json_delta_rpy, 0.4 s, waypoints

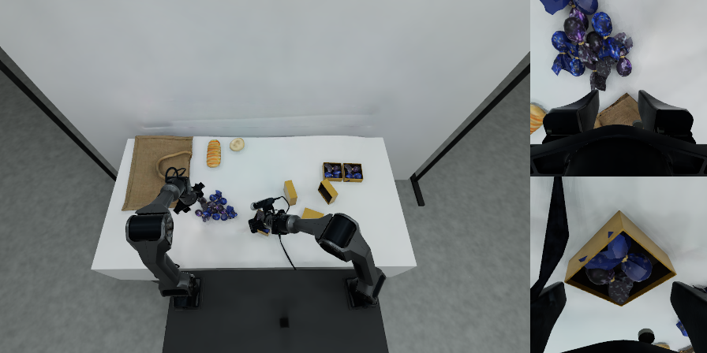R 272 30 60, 37 22 -90, -34 94 9, 99. L 326 319 115, 13 3 -99, -77 64 -8, 47. Camera -116 29 1141, 48 0 -88, 0 -100 0

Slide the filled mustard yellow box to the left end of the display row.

{"right": {"position": {"x": 4.0, "y": 6.0, "z": 0.0}, "rotation": {"roll": -3.6, "pitch": 1.1, "yaw": -21.3}, "grip": 1.00}, "left": {"position": {"x": 0.7, "y": -0.1, "z": -0.5}, "rotation": {"roll": 0.0, "pitch": 0.2, "yaw": 0.1}, "grip": 0.49}}
